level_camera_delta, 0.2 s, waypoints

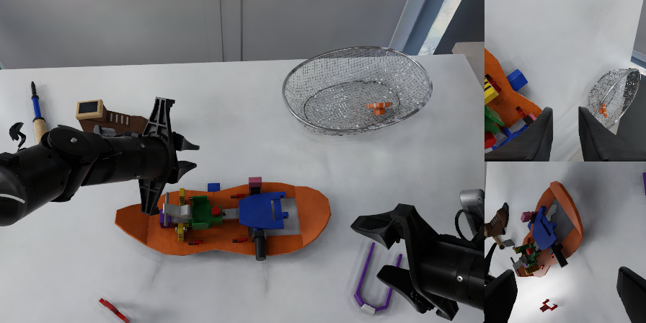R 174 491 193, -54 67 51, 48 74 -46, 83. L -85 512 355, 50 70 51, 17 -66 74, 22. Camera 643, 0 83 56, 100 0 0

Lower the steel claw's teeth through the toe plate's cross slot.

R500500500500500500501 L462502527534503541499
